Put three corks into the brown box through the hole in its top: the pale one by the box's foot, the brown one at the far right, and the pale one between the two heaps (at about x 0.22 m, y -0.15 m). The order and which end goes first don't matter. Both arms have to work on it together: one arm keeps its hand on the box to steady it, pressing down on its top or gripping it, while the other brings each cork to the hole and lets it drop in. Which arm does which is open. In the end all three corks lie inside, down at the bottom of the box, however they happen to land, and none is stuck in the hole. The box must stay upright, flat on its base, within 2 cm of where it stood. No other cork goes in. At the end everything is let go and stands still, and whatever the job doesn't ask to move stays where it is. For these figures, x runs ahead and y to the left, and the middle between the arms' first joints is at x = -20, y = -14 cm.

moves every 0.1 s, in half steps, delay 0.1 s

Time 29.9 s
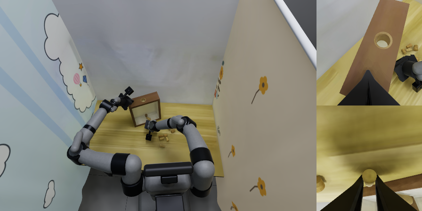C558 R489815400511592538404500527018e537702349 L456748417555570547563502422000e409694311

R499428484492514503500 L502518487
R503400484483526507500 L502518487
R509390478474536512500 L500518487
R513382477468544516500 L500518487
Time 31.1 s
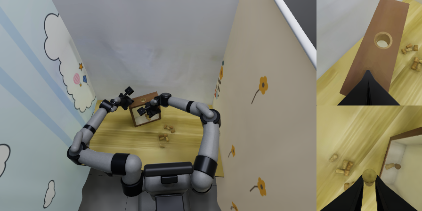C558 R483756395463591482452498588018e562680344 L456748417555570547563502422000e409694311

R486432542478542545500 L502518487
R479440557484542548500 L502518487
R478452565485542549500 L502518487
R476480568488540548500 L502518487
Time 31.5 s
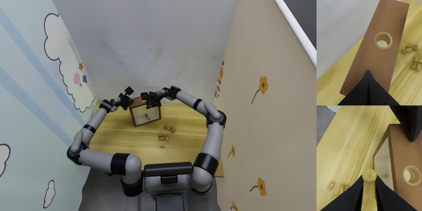C558 R478742406430571487480498598018e568685345 L456748417555570547563502422000e409694311

R472494573492536545500 L502518487
R473506565494528535500 L502518487
R473512551498518528500 L502518487
R476510531498508517500 L502518487
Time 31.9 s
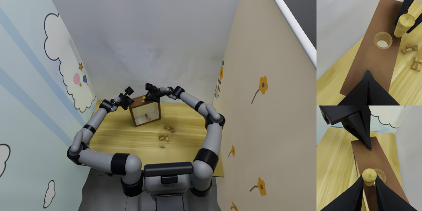C558 R474742420413550501500498600018e568694348 L456748417555570547563502422000e409694311

R484510519499504506500 L502518487
R491502509 L500518487
R493498501 L500518487
R497498501 L502518487
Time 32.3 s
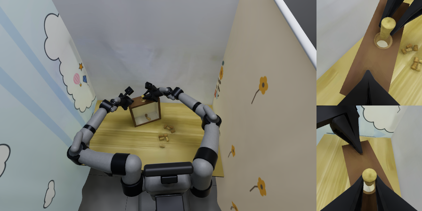C558 R473743422412547502502499600018e566697349 L456748417555570547563502422000e409694311

L502518487
L502518487
L502518487
L502518487
L502518487
R499502497 L502518487
R499506497 L502518487
R501512498 L500518487
R500518496 L500518487
R499520497 L502518487
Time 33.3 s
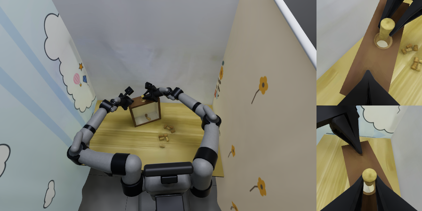C558 R473744422412547503503499600018e566698349 L456748417555570547563502422000e409694311

R501522498 L503518488
R499520497 L502518487
R501518498 L500518487
R501512498498500499520 L500518487
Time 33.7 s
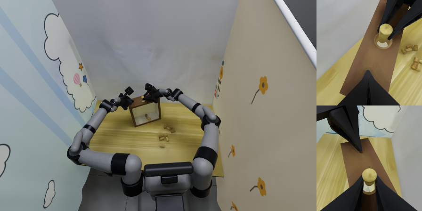C558 R472746422411546503502499600018e566699349 L456748417555570547563502422000e409694311

R501508498498500499520 L502518487
R501506498498500499513 L504518487
R501506498 L502518487
R500506496 L502518487
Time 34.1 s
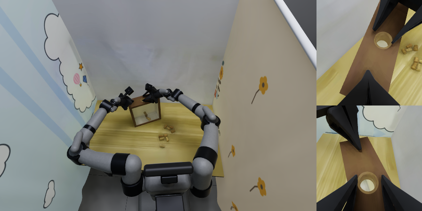C558 R472747422411546503502499600037e566700349 L456748417555570547563502422000e409694311

R502506496 L502518487
R501504498 L502518487
L502518487
L502518487
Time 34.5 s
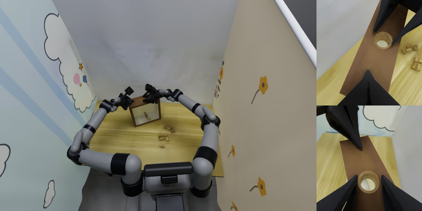C558 R473748422412547502502499600037e566700349 L456748417555570547563502422000e409694311

L502518487
L502518487
L500518487
L500518487
L502518487
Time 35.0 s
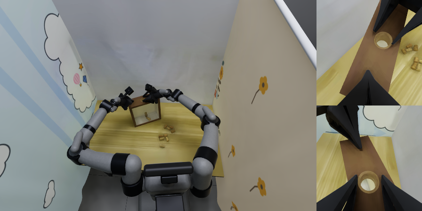C558 R473748422412547502502499600037e566700349 L456748417555570547563502422000e409694311

L502518487
R500492500 L503514490
R500482500 L502510492
R500458500501500494500 L495490491494500499514
R500438500502500487500 L489472490496500500510
R499422502503500479500 L477442478497500501531
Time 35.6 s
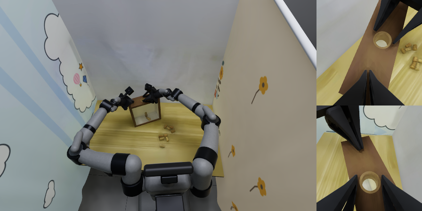C558 R473744421414551502503500600037e565695349 L456748416555571545563501422011e409692310

R497420501501498474500 L466416468500500500524
R496436500501498479500 L471422473502502501524
R491454500502498486500 L480442482502500501512
R497478501502500492500 L495472487498500499506
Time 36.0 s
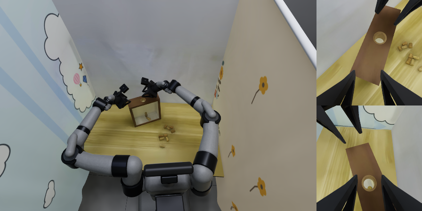C558 R472732421422563502502499600037e562686348 L449735412553571546564502423044e408687305

R501490503 L504488491
R501494503 L505492494
R501494503 L505492494
R501494503 L504492495
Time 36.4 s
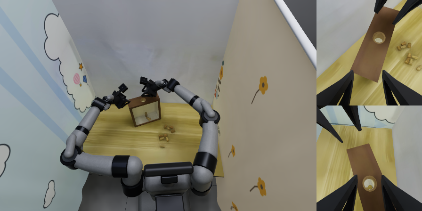C558 R472732421423564502502500600037e561684347 L450735411554571545564501423044e408686304

R501494503 L504494497
R501496503 L501496498
R502496501
hold
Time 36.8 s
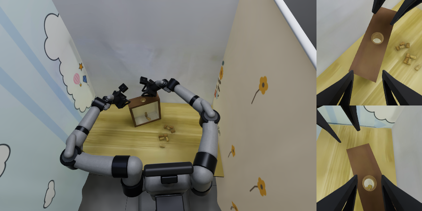C558 R473731421423564502502499600037e561684347 L450734411554571545563500423044e408685304

hold
hold
hold
hold
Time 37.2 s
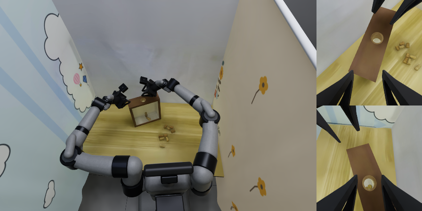C558 R473731421423564502502499600037e561684347 L450734411554571545563500423044e408685304

hold
hold
hold
hold
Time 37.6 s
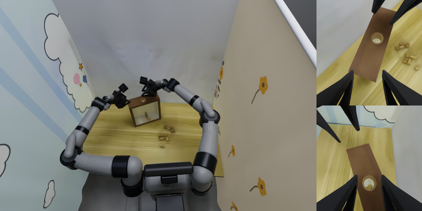C558 R473731421423564502502499600037e561684347 L450734411554571545563500423044e408685304

hold
hold
hold
hold
